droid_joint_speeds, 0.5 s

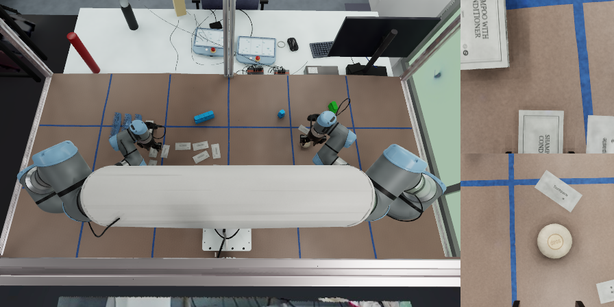R joints 51 -89 115 -83 123 51, 427 -459 140, 0 0 -100, -5 -100 0, 58. L joints -44 -96 -95 -116 -119 -52, 443 450 18, 0 0 -100, -12 -99 0, 58. Camera -160 4 1564, 35 -1 -94, -1 -100 1

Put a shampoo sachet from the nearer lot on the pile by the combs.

[0.00, 0.00, 0.00, 0.00, 0.00, 0.00, 0.34, 0.01, 0.00, 0.01, -0.01, 0.00, 0.01, 0.56]
